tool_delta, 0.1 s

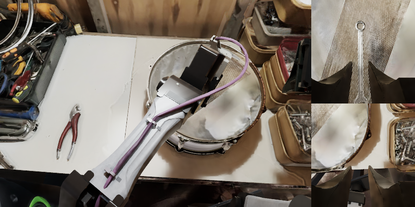R 309 395 230, 3 89 45, 99 3 -12, 26. L 133 542 299, 41 71 57, 82 0 -58, 25. Camera 703, 0 90 43, 100 0 0

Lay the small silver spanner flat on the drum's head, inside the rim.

R500500500500500500501 L506499490500500500501
